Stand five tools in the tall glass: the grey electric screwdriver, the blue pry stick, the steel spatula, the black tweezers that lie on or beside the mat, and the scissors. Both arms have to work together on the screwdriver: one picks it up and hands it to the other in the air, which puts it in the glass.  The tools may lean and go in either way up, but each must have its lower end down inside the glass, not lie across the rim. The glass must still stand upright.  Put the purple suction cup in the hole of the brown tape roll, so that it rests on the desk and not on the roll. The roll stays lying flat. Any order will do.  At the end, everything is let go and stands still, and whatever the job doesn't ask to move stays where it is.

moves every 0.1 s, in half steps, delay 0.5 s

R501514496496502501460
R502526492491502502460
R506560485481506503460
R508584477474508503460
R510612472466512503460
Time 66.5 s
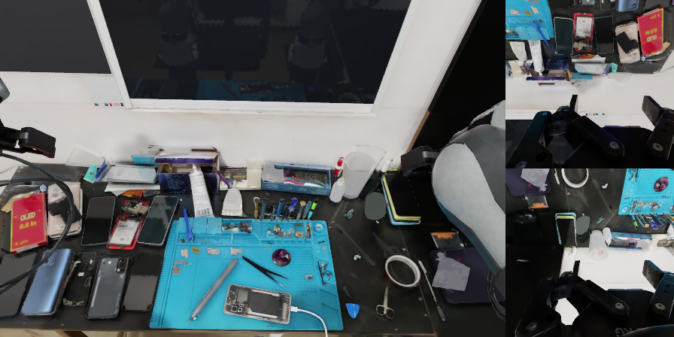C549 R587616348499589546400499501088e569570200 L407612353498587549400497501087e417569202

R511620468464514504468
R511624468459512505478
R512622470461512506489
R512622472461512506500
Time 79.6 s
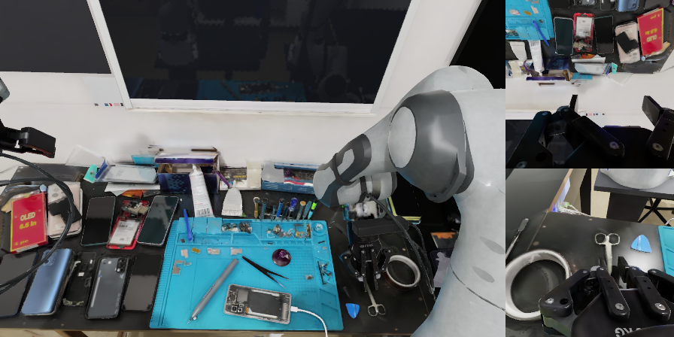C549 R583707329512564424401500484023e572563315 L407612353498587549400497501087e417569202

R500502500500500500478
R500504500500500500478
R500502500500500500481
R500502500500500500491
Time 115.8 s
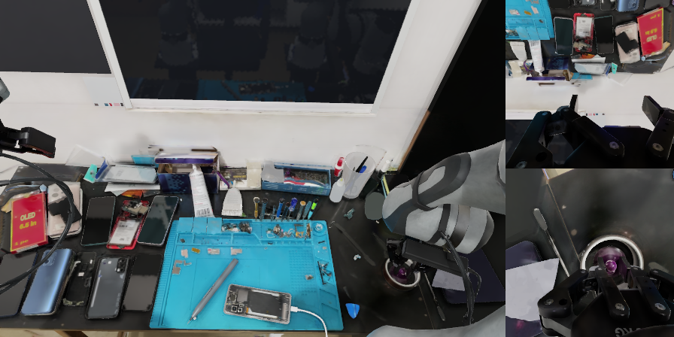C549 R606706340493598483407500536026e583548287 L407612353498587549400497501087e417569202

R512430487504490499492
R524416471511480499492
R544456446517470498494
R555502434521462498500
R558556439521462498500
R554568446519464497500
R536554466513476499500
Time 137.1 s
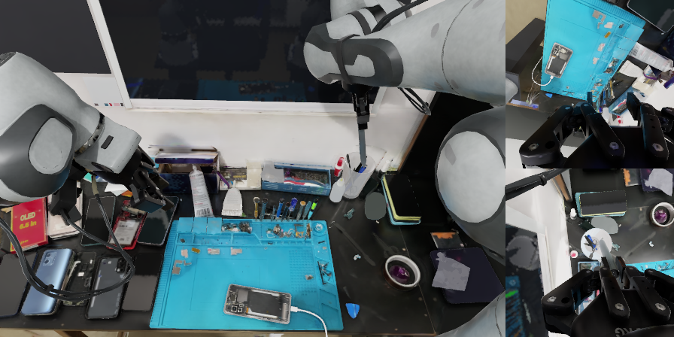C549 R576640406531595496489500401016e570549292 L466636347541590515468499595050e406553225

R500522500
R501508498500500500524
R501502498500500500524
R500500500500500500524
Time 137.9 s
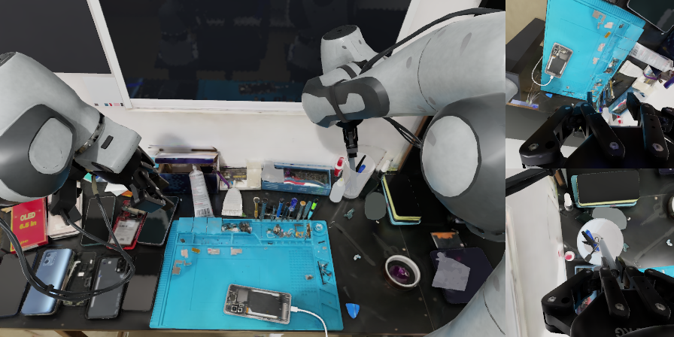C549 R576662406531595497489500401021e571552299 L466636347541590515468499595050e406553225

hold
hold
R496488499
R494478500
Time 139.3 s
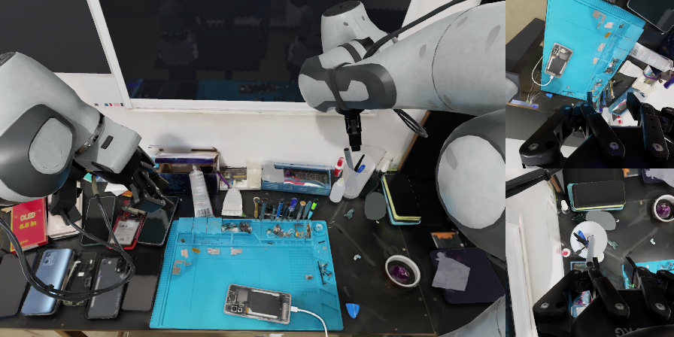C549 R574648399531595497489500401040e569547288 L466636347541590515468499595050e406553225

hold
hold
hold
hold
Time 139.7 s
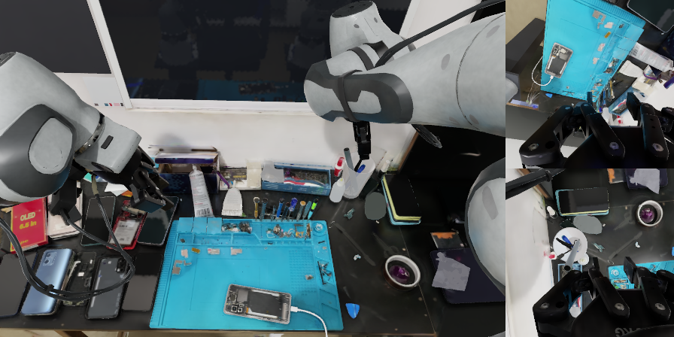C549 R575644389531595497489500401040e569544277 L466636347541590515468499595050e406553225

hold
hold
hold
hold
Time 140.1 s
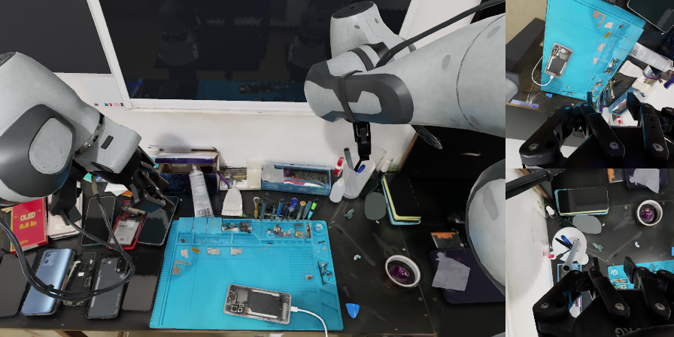C549 R575644389531595497489500401040e569544277 L466636347541590515468499595050e406553225

hold
hold
hold
hold
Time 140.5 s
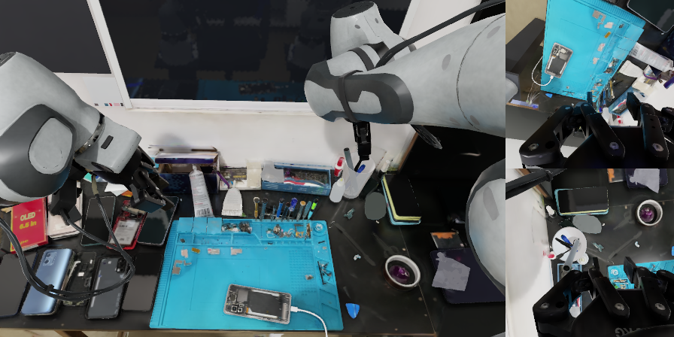C549 R575644389531595497489500401040e569544277 L466636347541590515468499595050e406553225

hold
hold
hold
hold
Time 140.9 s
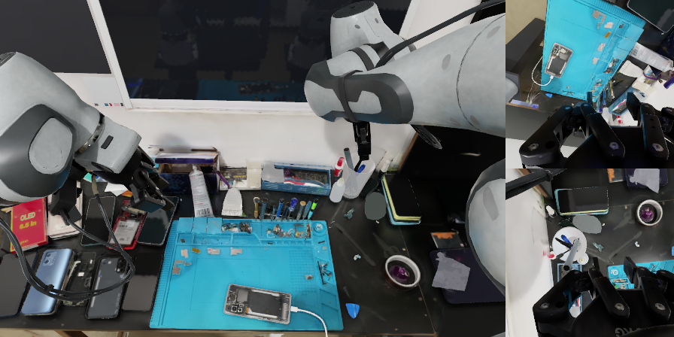C549 R575644389531595497489500401040e569544277 L466636347541590515468499595050e406553225

done
